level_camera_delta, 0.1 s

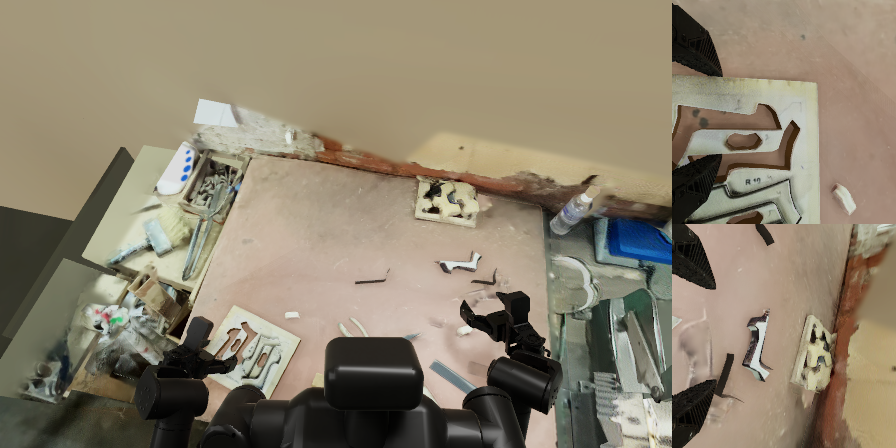R 387 1084 385, -18 59 79, 97 0 22, 95. L -342 1170 253, 22 88 41, 89 -1 -46, 82. Camera 1176, -1 87 50, 100 1 0

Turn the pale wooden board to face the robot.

R502501502499498500500 L507496498500509500459
